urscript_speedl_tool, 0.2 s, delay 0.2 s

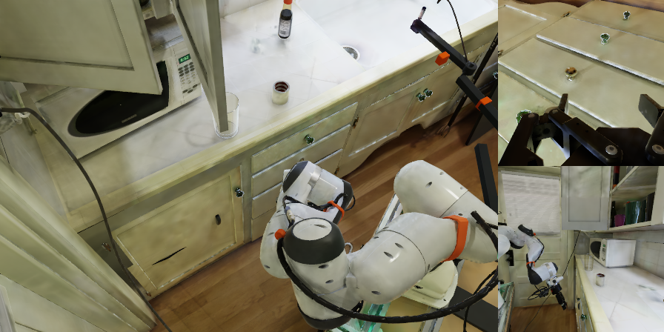R 161 1208 667, 15 73 67, -72 54 -43, 84. Camera 1011, 0 85 52, 100 0 0

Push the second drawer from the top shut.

speedl(in_tool([0.000, -0.003, -0.001, 0.00, 0.00, 0.00]), a=5)
rq_move(1)
